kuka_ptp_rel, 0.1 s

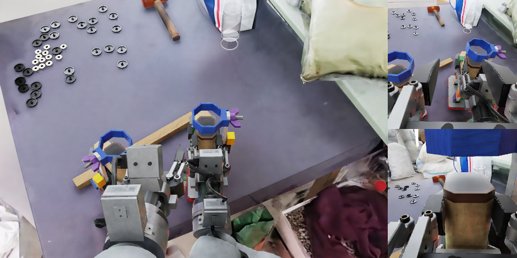R joints -58 73 -10 107 16 -7 65, 547 -179 268, 92 -38 -2, -38 -92 -4, 42. L joints -10 -55 38 -137 -114 19 -79, 442 -47 434, 77 -46 -45, -45 -88 14, 51. Camera 107 52 1030, 50 -23 -84, -42 -91 0

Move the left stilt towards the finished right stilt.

R: PTP_REL {A1 -1.18, A2 -4.06, A3 1.02, A4 2.04, A5 2.82, A6 1.44, A7 -4.34}
R: GRIP(20.4)
L: PTP_REL {A1 -1.17, A2 -1.41, A3 1.29, A4 0.83, A5 -2.02, A6 -2.18, A7 -4.04}
L: GRIP(50.5)
